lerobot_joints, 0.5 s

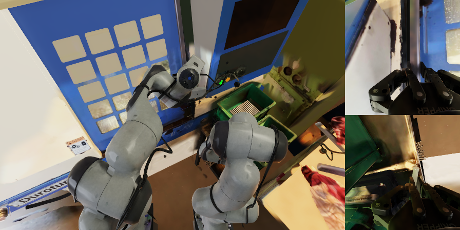R joints -12 10 -5 -166 2 194 -30, 388 -337 39, 28 -11 -95, -16 97 -16, 11. L joints 26 -11 -55 -116 24 152 -54, 599 -116 481, 74 -7 -67, -1 99 -12, 24. Camera -101 -21 1164, 55 -1 -83, -7 -100 -3
{"right_j1.pos": -12.3, "right_j2.pos": 10.1, "right_j3.pos": -4.6, "right_j4.pos": -166.2, "right_j5.pos": 2.1, "right_j6.pos": 193.8, "right_j7.pos": -30.4, "right_grip.pos": 13, "left_j1.pos": 25.9, "left_j2.pos": -10.6, "left_j3.pos": -54.8, "left_j4.pos": -116.3, "left_j5.pos": 24.4, "left_j6.pos": 152.3, "left_j7.pos": -54.1, "left_grip.pos": 27}

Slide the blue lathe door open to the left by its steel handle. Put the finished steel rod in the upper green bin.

{"right_j1.pos": -12.2, "right_j2.pos": 8.3, "right_j3.pos": -4.9, "right_j4.pos": -166.6, "right_j5.pos": 2.4, "right_j6.pos": 193.4, "right_j7.pos": -31.4, "right_grip.pos": 0, "left_j1.pos": 25.8, "left_j2.pos": -10.6, "left_j3.pos": -54.7, "left_j4.pos": -116.4, "left_j5.pos": 24.4, "left_j6.pos": 152.4, "left_j7.pos": -54.1, "left_grip.pos": 0}
